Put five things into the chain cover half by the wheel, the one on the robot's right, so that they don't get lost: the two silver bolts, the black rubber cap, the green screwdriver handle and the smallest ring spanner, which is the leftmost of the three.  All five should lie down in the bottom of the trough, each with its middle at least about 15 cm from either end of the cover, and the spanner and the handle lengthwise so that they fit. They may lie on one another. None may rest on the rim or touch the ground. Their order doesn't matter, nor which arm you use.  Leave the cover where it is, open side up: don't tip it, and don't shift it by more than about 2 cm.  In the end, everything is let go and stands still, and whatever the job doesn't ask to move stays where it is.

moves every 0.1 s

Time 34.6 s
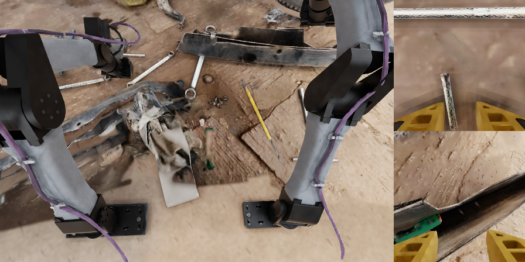C570 R600607381554576536582461458039 L435647364502589545600500497023

R500502500 L495503496
R500502500 L496503496
R500502500 L496503496
R500503499 L496503496
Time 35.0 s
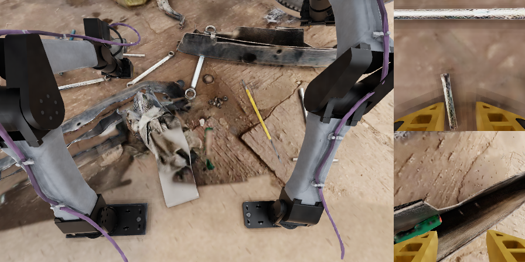C570 R600607381554576536582461458039 L435647364502589546600500497023

R500504499 L496503496
R500504499 L496503496
R500504499 L496503496
R500504499 L496503496
R500504499 L496503496
R500504499 L496503496
R500503499 L495503494
R500504499 L494503493
R500503499 L493503492
R500503500 L492503490
L492503490498498501495
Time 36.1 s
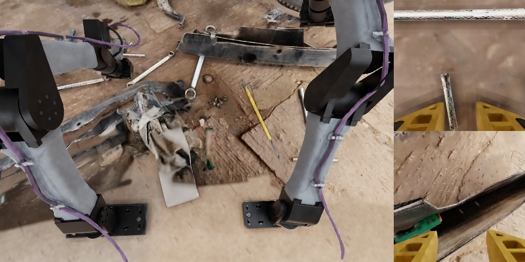C570 R600607381554576536582461458039 L435647364502588548600500496022

L492503490497498501495
L492503490496498501490
L493503490496498501490
L493503491496498501492
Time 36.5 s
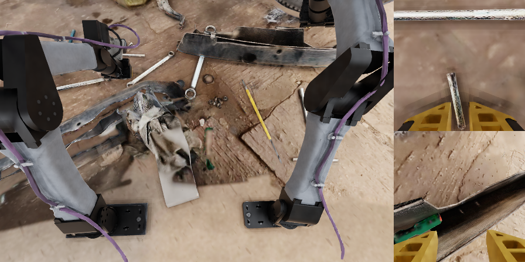C570 R600608381554576536582461458039 L435647364502587549600500496009

L493503491496498501494
R500498500 L493503491496498501495
R500496500 L495502492496498501500
R500496500 L496502492496499501500
